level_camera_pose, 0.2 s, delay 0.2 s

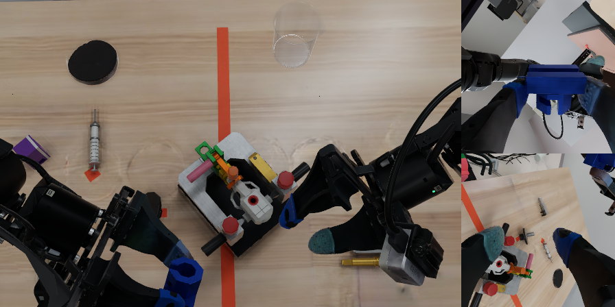R 71 549 87, -79 50 -37, -61 -72 34, 47. L -43 496 32, 86 31 -40, 11 65 75, 44. Camera 816, 0 95 30, 100 0 0
R518637272421550463439428534047 L489624258586531460511565575044

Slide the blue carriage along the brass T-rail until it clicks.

R518637272421550463439428534048 L495629260571555457509553584000
